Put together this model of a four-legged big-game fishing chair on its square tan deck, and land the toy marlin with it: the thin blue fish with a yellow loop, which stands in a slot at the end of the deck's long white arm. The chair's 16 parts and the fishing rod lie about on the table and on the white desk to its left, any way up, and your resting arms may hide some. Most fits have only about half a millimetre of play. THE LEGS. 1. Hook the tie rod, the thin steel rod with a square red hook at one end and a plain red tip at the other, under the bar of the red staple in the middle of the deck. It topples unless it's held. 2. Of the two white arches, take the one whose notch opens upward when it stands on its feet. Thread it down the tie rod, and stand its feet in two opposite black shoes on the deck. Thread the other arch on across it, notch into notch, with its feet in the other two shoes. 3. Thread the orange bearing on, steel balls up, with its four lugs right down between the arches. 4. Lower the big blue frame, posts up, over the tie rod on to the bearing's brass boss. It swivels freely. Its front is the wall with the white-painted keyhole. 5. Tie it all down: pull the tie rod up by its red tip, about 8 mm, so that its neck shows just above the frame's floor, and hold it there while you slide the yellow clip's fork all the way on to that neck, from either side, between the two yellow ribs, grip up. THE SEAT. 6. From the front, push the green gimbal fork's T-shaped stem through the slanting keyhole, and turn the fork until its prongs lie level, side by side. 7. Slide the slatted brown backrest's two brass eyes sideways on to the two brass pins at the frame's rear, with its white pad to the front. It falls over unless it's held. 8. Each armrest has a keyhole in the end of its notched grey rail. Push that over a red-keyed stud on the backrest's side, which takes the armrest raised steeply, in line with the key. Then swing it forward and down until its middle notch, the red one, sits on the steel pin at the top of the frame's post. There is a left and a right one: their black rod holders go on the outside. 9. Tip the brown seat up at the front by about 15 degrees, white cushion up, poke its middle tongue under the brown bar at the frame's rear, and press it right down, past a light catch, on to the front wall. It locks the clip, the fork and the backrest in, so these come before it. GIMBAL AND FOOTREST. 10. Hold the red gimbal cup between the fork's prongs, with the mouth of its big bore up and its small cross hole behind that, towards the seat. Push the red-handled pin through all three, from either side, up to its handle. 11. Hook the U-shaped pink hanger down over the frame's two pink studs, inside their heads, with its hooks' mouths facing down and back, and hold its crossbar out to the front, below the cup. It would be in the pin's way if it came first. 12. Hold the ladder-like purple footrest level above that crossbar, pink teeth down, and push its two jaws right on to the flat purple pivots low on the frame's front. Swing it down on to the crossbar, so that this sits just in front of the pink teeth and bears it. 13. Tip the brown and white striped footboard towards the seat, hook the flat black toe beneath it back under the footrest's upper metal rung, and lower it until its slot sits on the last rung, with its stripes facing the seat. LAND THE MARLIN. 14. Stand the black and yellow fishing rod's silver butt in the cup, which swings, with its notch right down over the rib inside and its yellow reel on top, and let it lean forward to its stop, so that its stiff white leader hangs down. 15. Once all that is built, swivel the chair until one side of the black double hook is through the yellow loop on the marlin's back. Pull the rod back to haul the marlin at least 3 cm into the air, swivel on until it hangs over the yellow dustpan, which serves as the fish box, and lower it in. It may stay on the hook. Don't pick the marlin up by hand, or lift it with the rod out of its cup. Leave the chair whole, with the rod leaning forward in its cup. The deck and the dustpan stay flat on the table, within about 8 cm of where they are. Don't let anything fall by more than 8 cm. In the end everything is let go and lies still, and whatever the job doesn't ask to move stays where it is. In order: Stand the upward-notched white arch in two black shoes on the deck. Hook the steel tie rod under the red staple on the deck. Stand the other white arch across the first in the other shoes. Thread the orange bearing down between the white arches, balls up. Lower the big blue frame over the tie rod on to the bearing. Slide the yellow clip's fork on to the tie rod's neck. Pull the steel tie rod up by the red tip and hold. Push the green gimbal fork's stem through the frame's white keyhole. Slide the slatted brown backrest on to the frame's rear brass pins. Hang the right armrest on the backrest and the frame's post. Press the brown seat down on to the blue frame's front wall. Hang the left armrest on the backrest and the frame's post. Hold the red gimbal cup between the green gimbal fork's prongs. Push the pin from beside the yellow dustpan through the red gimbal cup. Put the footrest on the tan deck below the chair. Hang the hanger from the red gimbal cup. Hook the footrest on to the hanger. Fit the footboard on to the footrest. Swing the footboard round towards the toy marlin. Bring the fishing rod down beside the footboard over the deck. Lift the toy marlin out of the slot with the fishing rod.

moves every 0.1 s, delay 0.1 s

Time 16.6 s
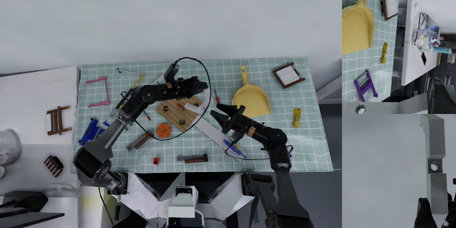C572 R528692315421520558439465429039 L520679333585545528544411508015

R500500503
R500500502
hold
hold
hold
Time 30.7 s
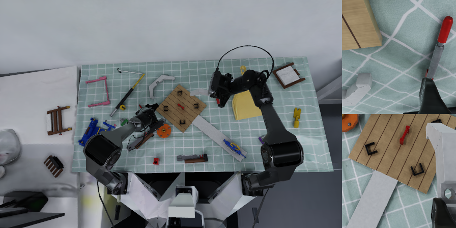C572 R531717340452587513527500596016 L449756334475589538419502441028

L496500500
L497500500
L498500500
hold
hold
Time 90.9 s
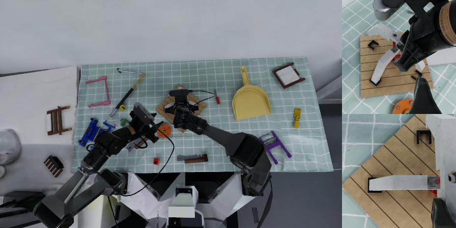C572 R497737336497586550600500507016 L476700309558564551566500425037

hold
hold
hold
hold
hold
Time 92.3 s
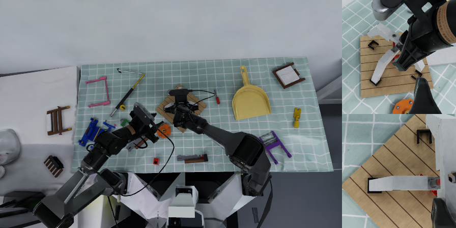C572 R497738336497587550600500506016 L476700309558564551566500425037

R500502499
R500502499
R500502500
R500502500
R500502500
R500502500
R500502500
R501502500
hold
R500501500
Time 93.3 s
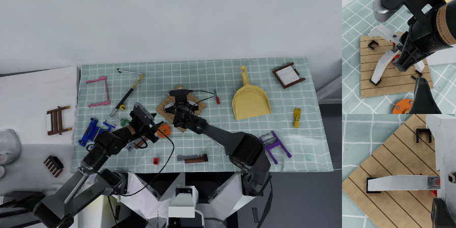C572 R497739336497587550600500506016 L476700309558564551566500425037

R500501500
R500501499
R499501499
hold
R499502500
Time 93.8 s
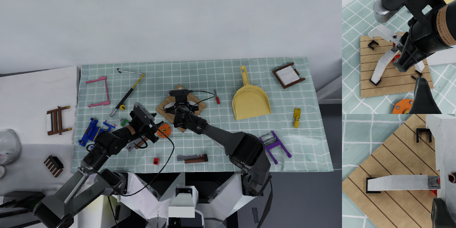C572 R497739336497587550600500506016 L476700309558564551566500425037

R499504500
R499506500
R500507500
R500505499
R500503500
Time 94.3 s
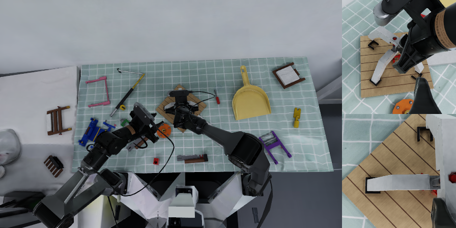C572 R497741336497587550600500506016 L476700309558564551566500425037

hold
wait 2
R499506499
R498510499
R498510499
R498507499
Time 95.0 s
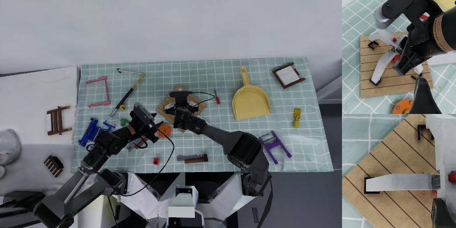C572 R497743336497587550600500506016 L476700309558564551566500425037

R498504499
R498502499499499500490
R499502499499498500490
hold
R499501499499501500490
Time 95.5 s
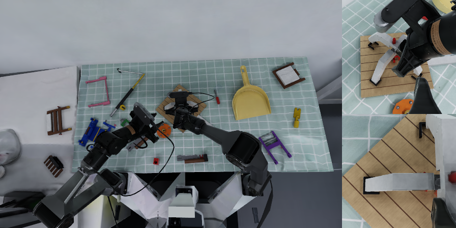C572 R497744336497587550600500507016 L476700309558564551566500425037

hold
R500501499
R500499499500500500490
R500499499500498500490
R499499499500499501490
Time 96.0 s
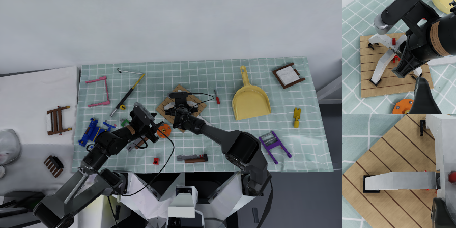C572 R497745336497587549600500507016 L476700309558564551566500425037

R500499499500501500490
R499500499
R499500500
hold
R500500501500499500490
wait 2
R501502500
R500504500
R500506500
R500508500
R500507500
R501505500
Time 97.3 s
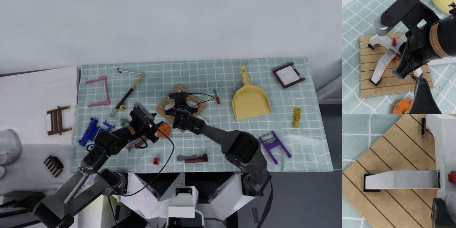C572 R497746336497587549600500507016 L476700309558564551566500425037

R501503501
R501503501
R501503501
R501503501
R501502500
hold
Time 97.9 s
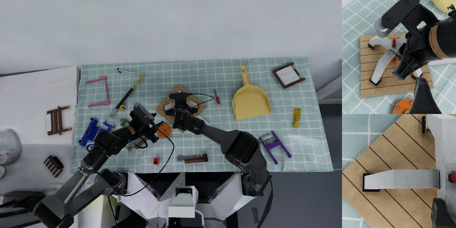C572 R497747336496587549600500507016 L476700309558564551566500425037

hold
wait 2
R500502500
R499503500
R499504500500501500490
R500504500
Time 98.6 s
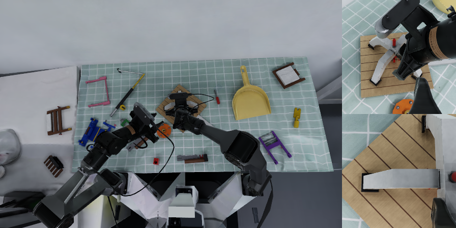C572 R497748336497587549600500507016 L476700309558564551566500425037

R499502500
hold
hold
R500501500
hold
hold
R501501499
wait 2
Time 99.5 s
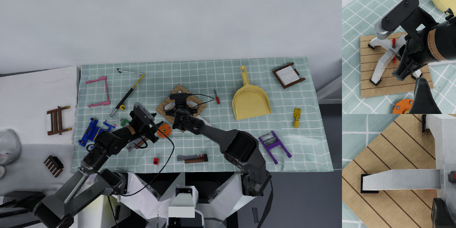C572 R497749336497587549600500506016 L476700309558564551566500425037

R500501498
hold
R499501499
hold
R500501500
R501501501
R501501501500499500490
R500503500
R500504500
R500504500
R500505500500500500490
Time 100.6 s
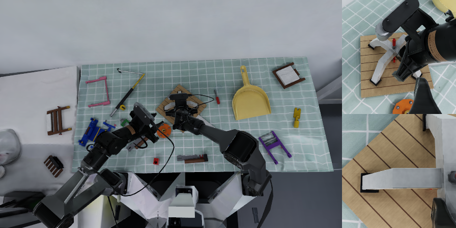C572 R497749336496587549600500507016 L476700309558564551566500425037

R500504500
R500502500
hold
hold
R500501500500500500514
R500501500500500500514
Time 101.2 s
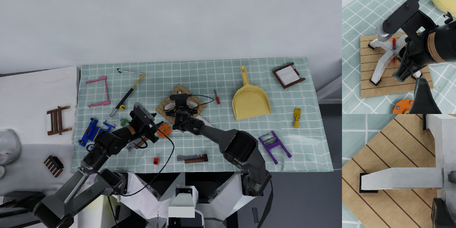C572 R497750336496587549600500506016 L476700309558564551566500425037

R500501500500500500512
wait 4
R500494497
R501489494
R502479489
R502469484
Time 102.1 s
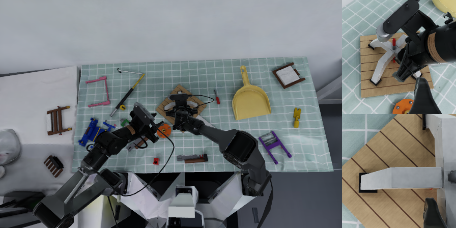C572 R497750335496587549600500506028 L476700309558564551566500425037

R501474486
R501484490
R501492495
R501494496
R501494497
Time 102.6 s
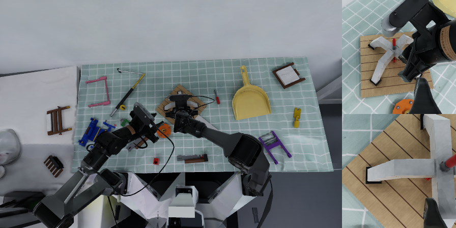C572 R497744333496587550600501506028 L476700309558564551566500425037

R501494497
R500495498
R500497498
R500498499
hold
